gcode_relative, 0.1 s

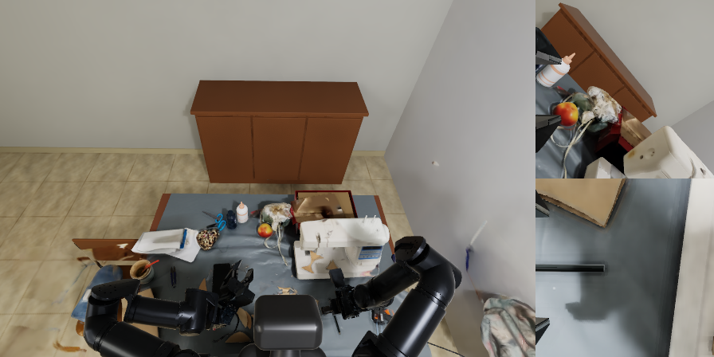R 265 -245 44, 13 3 -99, 18 -98 -1, 89. L 361 125 238, 93 -33 -18, -37 -72 -59, 49. Camera -80 44 1269, 65 0 -76, 1 -100 1

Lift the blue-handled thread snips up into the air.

T1 G91 G1 X-0.9 Y0.1 Z5.7 A0.0 B0.0 C0.0 S106.2
T2 G91 G1 X0.0 Y0.0 Z0.0 A0.0 B0.0 C0.0 S49.5
